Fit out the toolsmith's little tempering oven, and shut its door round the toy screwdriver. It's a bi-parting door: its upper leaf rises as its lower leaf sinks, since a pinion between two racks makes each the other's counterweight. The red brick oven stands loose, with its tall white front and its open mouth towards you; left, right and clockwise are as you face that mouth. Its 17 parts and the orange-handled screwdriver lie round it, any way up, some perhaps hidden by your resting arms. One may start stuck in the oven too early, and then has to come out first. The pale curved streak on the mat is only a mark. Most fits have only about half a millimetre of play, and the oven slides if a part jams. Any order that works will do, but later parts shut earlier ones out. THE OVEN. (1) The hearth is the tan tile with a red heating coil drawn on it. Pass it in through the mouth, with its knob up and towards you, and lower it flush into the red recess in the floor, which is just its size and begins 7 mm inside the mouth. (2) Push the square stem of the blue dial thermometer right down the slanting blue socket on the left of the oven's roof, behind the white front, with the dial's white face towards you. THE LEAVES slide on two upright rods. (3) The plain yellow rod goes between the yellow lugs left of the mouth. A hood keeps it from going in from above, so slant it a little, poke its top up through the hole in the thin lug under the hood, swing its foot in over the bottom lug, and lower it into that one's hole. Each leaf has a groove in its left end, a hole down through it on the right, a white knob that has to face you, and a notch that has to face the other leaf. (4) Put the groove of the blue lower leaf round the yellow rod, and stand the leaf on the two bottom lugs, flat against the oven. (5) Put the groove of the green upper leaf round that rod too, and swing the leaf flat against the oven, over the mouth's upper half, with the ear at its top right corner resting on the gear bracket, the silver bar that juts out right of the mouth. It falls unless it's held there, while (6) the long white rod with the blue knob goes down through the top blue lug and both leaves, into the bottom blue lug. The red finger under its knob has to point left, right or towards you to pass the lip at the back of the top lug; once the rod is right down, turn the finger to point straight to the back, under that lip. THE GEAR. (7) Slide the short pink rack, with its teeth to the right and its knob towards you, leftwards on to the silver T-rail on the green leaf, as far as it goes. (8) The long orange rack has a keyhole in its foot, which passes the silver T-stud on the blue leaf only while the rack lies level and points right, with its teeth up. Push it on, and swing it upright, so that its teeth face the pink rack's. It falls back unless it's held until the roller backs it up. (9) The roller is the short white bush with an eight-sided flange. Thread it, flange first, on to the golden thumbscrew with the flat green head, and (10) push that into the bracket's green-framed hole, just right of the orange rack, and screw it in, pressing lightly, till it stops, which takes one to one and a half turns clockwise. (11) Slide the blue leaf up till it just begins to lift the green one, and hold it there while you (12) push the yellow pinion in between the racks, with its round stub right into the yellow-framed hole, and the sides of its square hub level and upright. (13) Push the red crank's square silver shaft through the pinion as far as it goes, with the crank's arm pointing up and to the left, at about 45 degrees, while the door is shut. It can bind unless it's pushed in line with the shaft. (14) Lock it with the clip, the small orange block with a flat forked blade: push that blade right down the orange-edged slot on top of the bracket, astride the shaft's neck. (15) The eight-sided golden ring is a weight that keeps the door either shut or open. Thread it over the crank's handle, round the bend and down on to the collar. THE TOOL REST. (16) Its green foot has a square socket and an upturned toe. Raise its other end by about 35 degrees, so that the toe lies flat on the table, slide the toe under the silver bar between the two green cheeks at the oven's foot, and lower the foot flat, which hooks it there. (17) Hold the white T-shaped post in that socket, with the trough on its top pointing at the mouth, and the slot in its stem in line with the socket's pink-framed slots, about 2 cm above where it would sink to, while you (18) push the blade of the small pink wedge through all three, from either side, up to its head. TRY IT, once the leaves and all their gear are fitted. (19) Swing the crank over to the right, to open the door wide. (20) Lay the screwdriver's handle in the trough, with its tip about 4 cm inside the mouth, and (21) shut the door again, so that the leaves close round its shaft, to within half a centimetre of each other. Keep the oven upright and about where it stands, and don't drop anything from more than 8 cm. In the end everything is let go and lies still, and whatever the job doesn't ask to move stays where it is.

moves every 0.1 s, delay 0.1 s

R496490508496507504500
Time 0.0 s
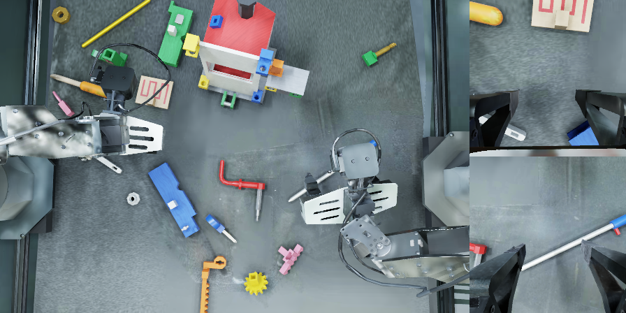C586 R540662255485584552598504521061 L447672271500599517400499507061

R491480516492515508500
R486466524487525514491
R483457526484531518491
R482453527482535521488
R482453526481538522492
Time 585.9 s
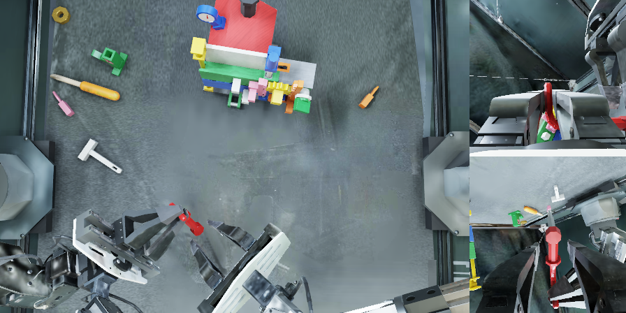C586 R485637229435561544435484426031 L481618239588487546462423552006

R498504500499501500500 L500503500
R498503499 L500503500
R497503501 L500503500
R497503502 L501504500
R497503502 L500502500
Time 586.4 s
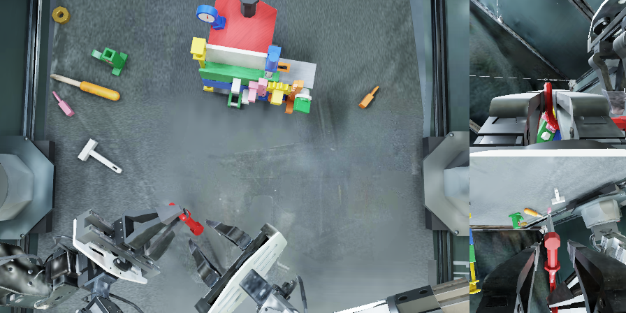C586 R484639229435562544435484426031 L481618239588487547462423551006

R497503502
R497502502
R499501501
hold
hold
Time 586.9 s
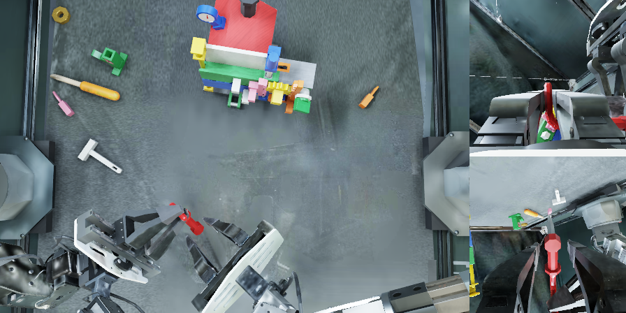C586 R483640230435562544434484426031 L481618239588488547462423551006

hold
hold
hold
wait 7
R500500499500500500469
R500500499500500500469
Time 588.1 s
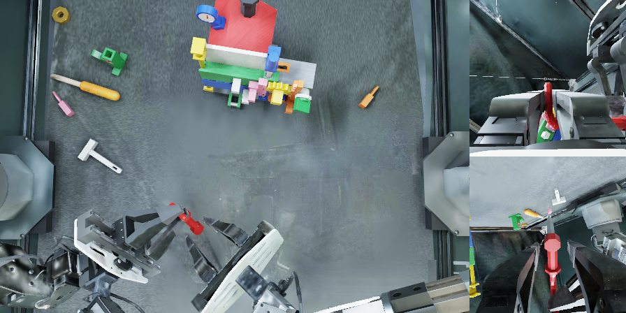C586 R483640230435562544434484427025 L481619239588488547462423551006

R500500500500500500482
R500500499500500500484
R500500500500500500484
R500500499500500500484
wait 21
L500501501500500500515
L500501500501500500515
L501500500501500500511
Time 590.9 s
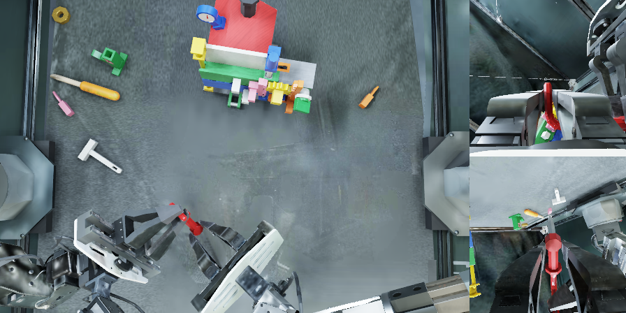C586 R482639230435562544434483427017 L481619238588488547462423551014

hold
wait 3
L491502495
L481503491
L476500491499500499500
L476495493497500498500
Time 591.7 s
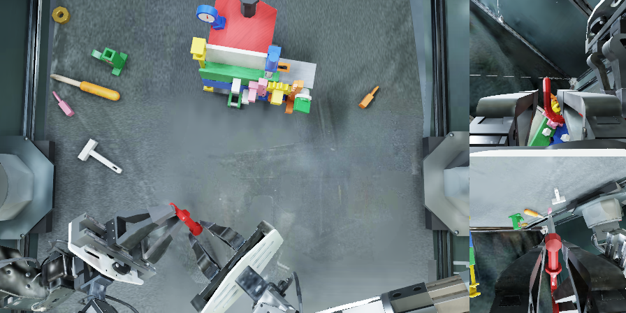C586 R482639230435562544434483427017 L478619237587487547462422550020

R509495496503501498490 L482479511493496493500
R518486492505503497490 L488466524490493489500
R527486499514510491490 L490456541489489486506
R530486507521515486490 L491452553488486485506
R531497523528521481490 L490453561488483485507
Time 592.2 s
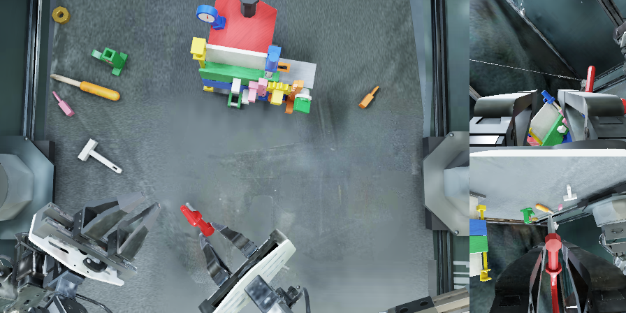C586 R489636230443560556427496431017 L471608245581482556448434554023

R530507533532524479490 L489456563490481485500
R529510536534526478490 L488462565493479487506
R529509534535526477490 L486466567495478488500
R530506534534526478490 L482470569497476490506
R531504536533526478490 L480474568498476491500
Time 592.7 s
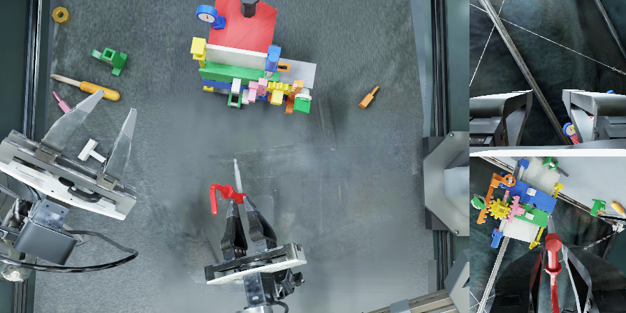C586 R501640243486533593416546472017 L465592273555475580422452539033

R525501537527521482490 L501479561498489495505
R519498538521516486490 L524483553497502498500
R512497534512509492490 L544491549496515504505
R509499529506504495490 L554497547495521508500
R506499517502501497490 L546511551492522515506
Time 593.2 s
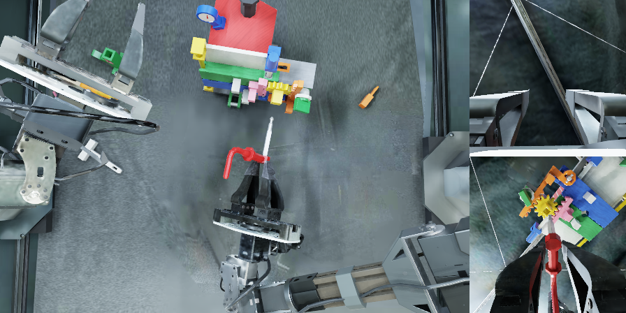C586 R509641259515501599424564510017 L470586300550478584419455537040

R504498508 L536522555490521521500
R503495502 L514532557487516524506
R502494501 L498539555486512526500
R502494500 L481542550484506525505
R501496500 L471542545483503524500
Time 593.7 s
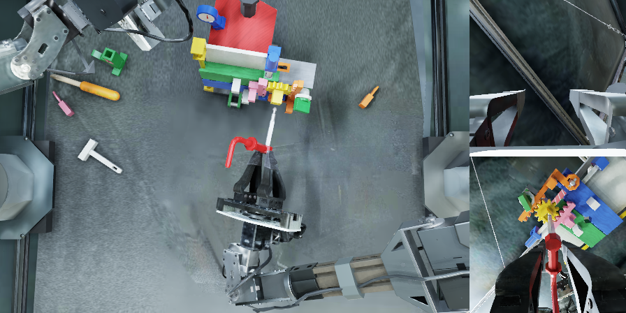C586 R510642262515500599425566512017 L477600324571515569449443565049

R502496500 L473531532486502516505
R502496500 L476522522488499512500
R501496499 L486508511494498507500
R501497501 L476516518492497513500
R501497500 L460528524489496518500
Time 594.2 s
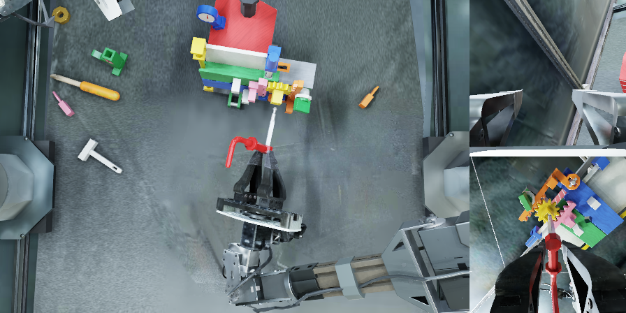C586 R510642262515500599425566512017 L466615335565544562461448576054

R501496500 L446536529484493519500
R501497500 L442537525482491518500
R501497500 L442537519481491517500
R501497500 L443537512480490516500
R501497500 L441538510480489516500
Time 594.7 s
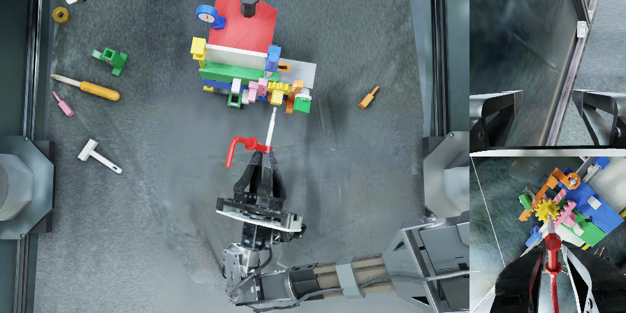C586 R510641262515500599425565512017 L442633344541575552467459585054

L441539505479489516500
L442539502478489515500
L445542496477489514500
L448543493477490513500
L455542489478491512500
